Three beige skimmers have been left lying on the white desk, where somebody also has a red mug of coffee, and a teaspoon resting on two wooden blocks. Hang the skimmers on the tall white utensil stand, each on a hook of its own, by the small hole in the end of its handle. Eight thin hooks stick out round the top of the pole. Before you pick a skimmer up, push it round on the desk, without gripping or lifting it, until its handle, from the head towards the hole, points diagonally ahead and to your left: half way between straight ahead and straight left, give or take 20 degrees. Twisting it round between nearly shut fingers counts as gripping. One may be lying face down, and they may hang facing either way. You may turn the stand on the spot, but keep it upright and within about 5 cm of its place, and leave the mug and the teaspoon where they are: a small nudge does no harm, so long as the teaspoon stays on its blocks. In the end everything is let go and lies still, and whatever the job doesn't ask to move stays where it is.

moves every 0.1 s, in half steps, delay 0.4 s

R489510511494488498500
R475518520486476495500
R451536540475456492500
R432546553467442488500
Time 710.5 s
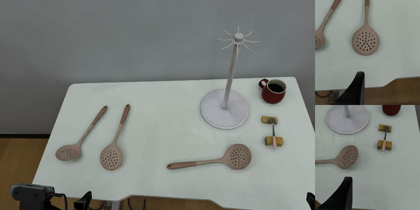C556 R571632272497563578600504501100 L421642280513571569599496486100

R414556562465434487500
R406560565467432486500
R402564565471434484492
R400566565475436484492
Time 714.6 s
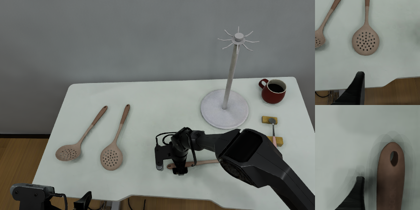C556 R484719325482598504492495600079 L421642280513571569599496486100

R559500600498570498500
R571502593496570498500
R575500589498570498500
R569504569498554498500
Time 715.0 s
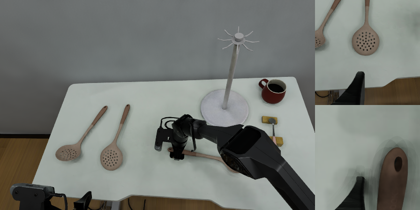C556 R488719342485598509525495597079 L421642280513571569599496486100

R556502550498540498500
R527504514494522496500
R501502488488512495500
R488504475485506493480
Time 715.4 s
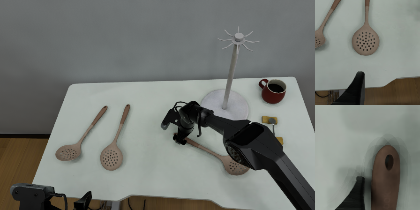C556 R497719356490599513557495582079 L421642280513571569599496486100

R482504469483504493480
R482502471488504495477
R486504475490504497486
R493502484494504498493
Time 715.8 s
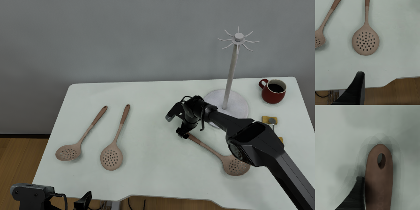C556 R500719358493599511564496577070 L421642280513571569599496486100

R497502490496504500500
R500502494
R500502494
R500502494
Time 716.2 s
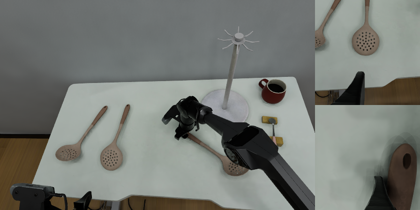C556 R497720355496600506563498578046 L421642280513571569599496486100

R500502494
R500502494
R500502494
R502502496
R502502496
hold
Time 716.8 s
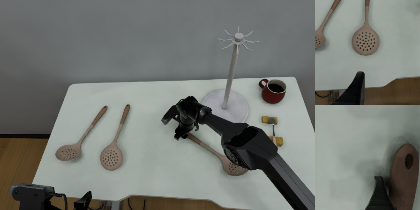C556 R497720355496600506564498577046 L421642280513571569599496486100

hold
hold
hold
hold
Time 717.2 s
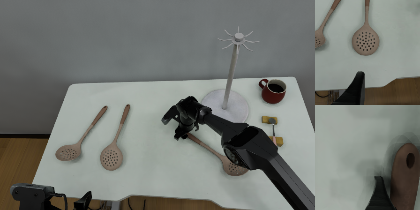C556 R497720354495600505564499577046 L421642280513571569599496486100

R500502500500500500460
R500502500500500500460
R500502500500500500468
R500500500500500500477
R500500500500500500477
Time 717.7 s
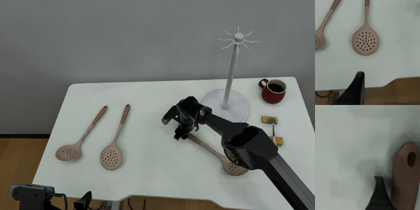C556 R497720354496600505564499576032 L421642280513571569599496486100

R500502500500500500477
hold
hold
hold
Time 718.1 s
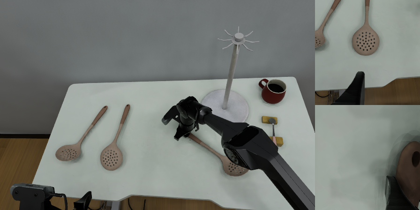C556 R497720354496600505564499576024 L421642280513571569599496486100

hold
R500482500
R500462500
R510428501504502502490
R519392507508504505490
R529358518521506511490
R538344527531508518490
R552346530542512523490
R562350528548514527490
R568352525554516528490
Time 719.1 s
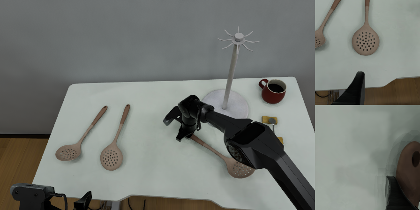C556 R501710350497600503565500576024 L421642280513571569599496486100

R572350523558516530490
R574346523565518533490
R576344521567520535490
R578344518571522537490
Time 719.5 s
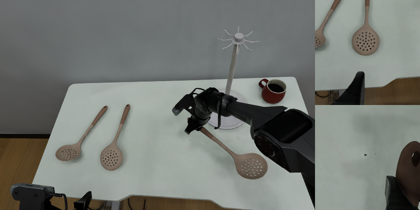C556 R511689350486596522571494570024 L421642280513571569599496486100

R579342516571522537490
R577340514573524539490
R577338514575526541490
R577334516575528543490
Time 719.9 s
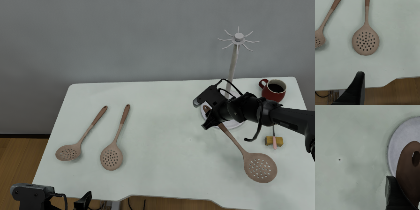C556 R524670349475582552580488558024 L421642280513571569599496486100

R577330516575528545490
R568334525567526541490
R556340530561522538490
R534370532546514527490
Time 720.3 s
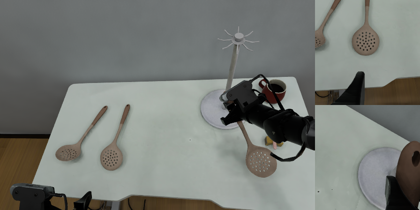C556 R537651349471554579590487541024 L421642280513571569599496486100

R522398530535508517490
R512424521525504510490
R505438516521502507490
R503448510516502505490
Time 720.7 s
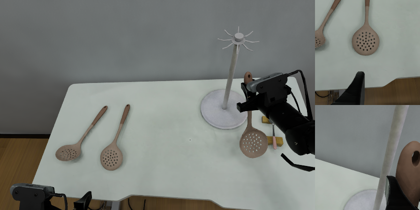C556 R546633352475525594596496526024 L421642280513571569599496486100

R503450510516500503490
R501452508516500503490
R501452508516500503490
R500458506514500503490
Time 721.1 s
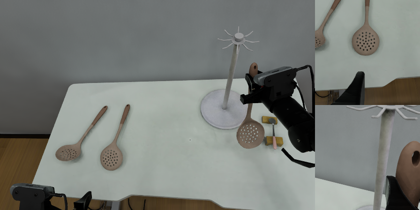C556 R547630354476521595597498524024 L421642280513571569599496486100

R502468504510500501490
R502482502
R500494500
hold
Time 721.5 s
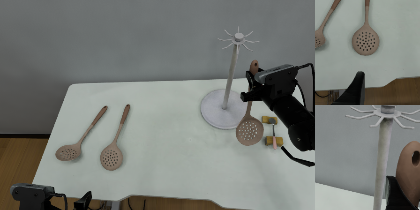C556 R547626355477517596597499524024 L421642280513571569599496486100

hold
hold
R508500497500496500490
R516500497500492500490
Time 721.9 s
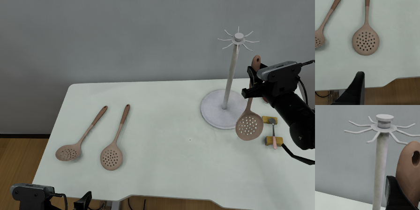C556 R548624355477514596597498524024 L421642280513571569599496486100

R522500496500484500490
R522502494498476500490
R518502495498468500490
R512502497498464500490
R504504504498464500490
R499512510496468502490
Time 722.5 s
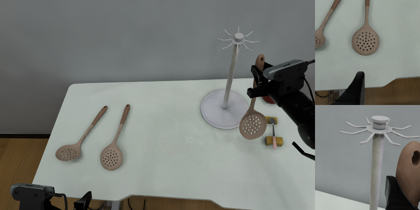C556 R552623355471514595595498530024 L421642280513571569599496486100

R495516514494480502490
R491516519494490502490
R493516515
R499514512
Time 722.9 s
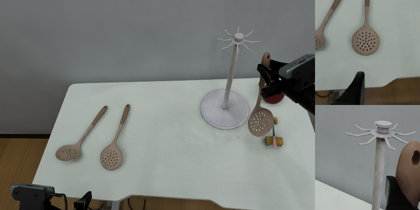C556 R554621356453512587588497548024 L421642280513571569599496486100

R501516508
R500516506
R500516504
R500514504
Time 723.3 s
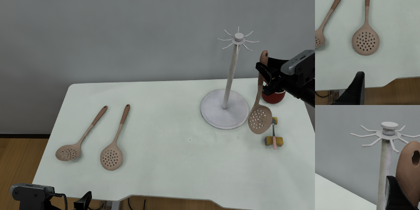C556 R553621357449512585586498552024 L421642280513571569599496486100

R500512504
R500508504
R500506502
hold
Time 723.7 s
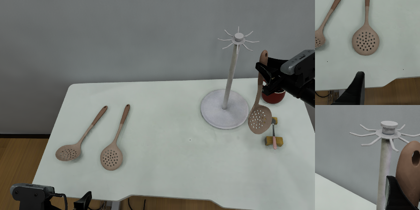C556 R553622358449513585586499552024 L421642280513571569599496486100

hold
hold
hold
R496504506
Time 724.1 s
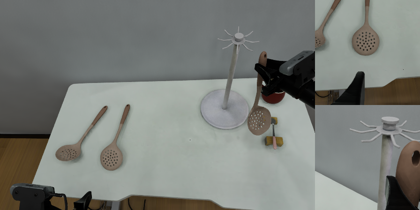C556 R553623358449513585585499552024 L421642280513571569599496486100

R491506515500498498490
R487508521
R488506523
R487504521
